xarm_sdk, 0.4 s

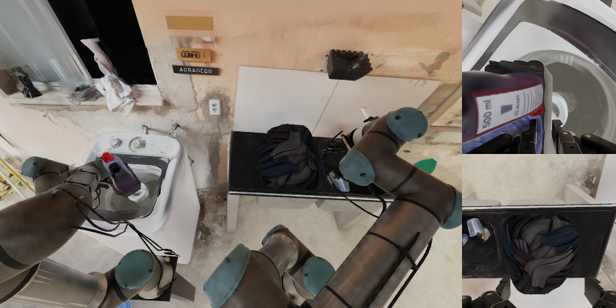R 376 -369 518, 47 3 -88, 1 100 3, 88. L 358 601 224, 31 -29 -91, -67 62 -42, 22. Camera -104 -2 1078, 62 1 -78, 4 -100 2
right.set_servo_cartesian([376.2, -369.1, 517.5, 177.8, 28.0, 178.6])
right.set_gripper_position(850)
left.set_servo_cartesian([358.1, 601.5, 224.2, -155.0, 0.1, -132.7])
left.set_gripper_position(214)

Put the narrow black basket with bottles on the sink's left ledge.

left.set_servo_cartesian([364.6, 594.8, 195.9, -155.1, 0.1, -132.7])
left.set_gripper_position(211)
